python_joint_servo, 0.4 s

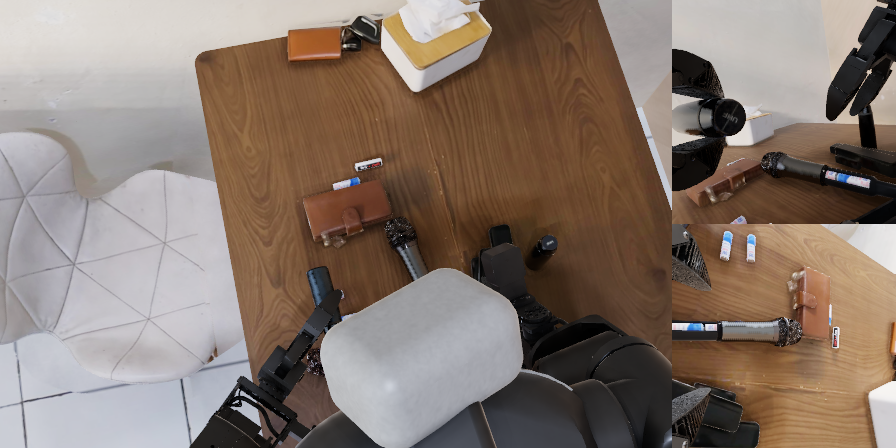R joints 40 -3 2 -155 -5 72 5, 267 -175 109, 58 17 -80, 13 -99 -12, 92. L joints -17 59 -87 -118 -63 29 23, 297 15 153, 63 -77 -12, 1 16 -99, 35. Camera 18 96 1408, 30 -9 -95, -29 -96 0
right.servo_j([0.704, -0.051, 0.036, -2.703, -0.080, 1.263, 0.090])
right.gripper.move(0.092)
left.servo_j([-0.292, 1.026, -1.518, -2.058, -1.100, 0.500, 0.400])
left.gripper.move(0.035)

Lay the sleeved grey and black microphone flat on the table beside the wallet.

right.servo_j([0.709, -0.091, 0.033, -2.679, -0.212, 1.242, -0.023])
left.servo_j([-0.287, 1.032, -1.525, -2.038, -1.144, 0.512, 0.433])
left.gripper.move(0.000)
